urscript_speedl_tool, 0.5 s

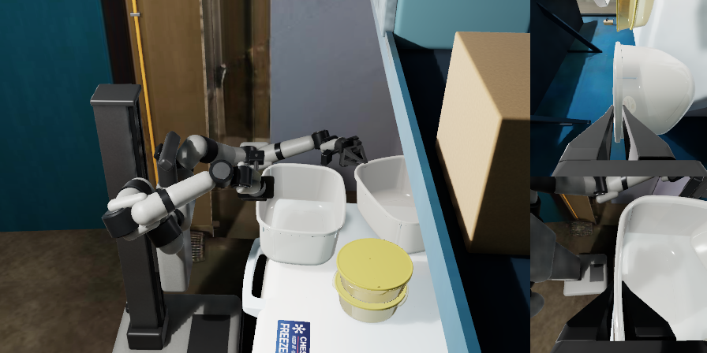R -18 1091 1500, 9 77 63, 100 -5 -8, 11. L 325 1119 1713, 49 1 -87, 0 100 1, 13. Base. Camera 1264, 0 56 83, 100 0 0

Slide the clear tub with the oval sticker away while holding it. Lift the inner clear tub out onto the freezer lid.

speedl(in_tool([-0.026, -0.003, 0.032, 0.00, 0.01, 0.00]), a=5) # right
rq_move(255) # right
speedl(in_tool([-0.002, 0.004, -0.001, -0.02, -0.01, 0.00]), a=5) # left
rq_move(255) # left
set_base([0.000, 0.000, 0.000])
